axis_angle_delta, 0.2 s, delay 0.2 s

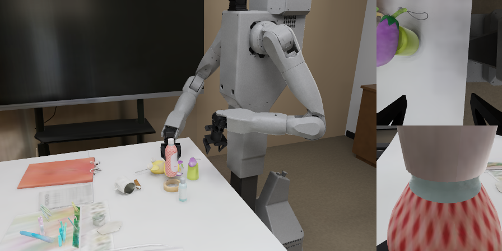R 462 35 171, 27 94 -21, 96 -27 -1, 60. L 233 51 180, -1 -31 -95, -100 3 0, 69. Base. Camera 973 1538 929, -35 -87 -34, -93 37 0

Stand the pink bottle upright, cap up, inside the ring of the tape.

right position: -0.1 0.9 -1.7; rotation: 0.90 -0.19 0.39 1.2; gripper: 2.0
left position: 0.0 0.0 0.0; rotation: 0.62 -0.02 0.79 0.1; gripper: 7.0
base: 0.0 0.0 0.0
